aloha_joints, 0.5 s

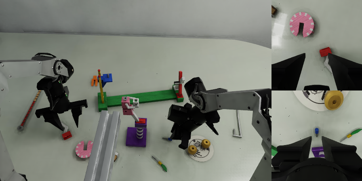R joints 18 99 49 -28 -21 -61, 276 -136 43, 7 39 -92, -99 16 0, 24. L joints -7 106 67 -63 9 -22, 268 228 63, -22 -14 -96, -28 96 -8, 50. Camera -122 -37 708, 66 5 -75, 8 -100 0
[-0.115, 1.854, 1.178, -1.099, 0.164, -0.384, 0.57, 0.315, 1.732, 0.855, -0.492, -0.361, -1.059, 0.28]

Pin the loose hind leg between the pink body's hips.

[0.006, 2.039, 1.296, -1.247, 0.264, -0.459, 0.56, 0.315, 1.732, 0.855, -0.492, -0.361, -1.059, 0.28]
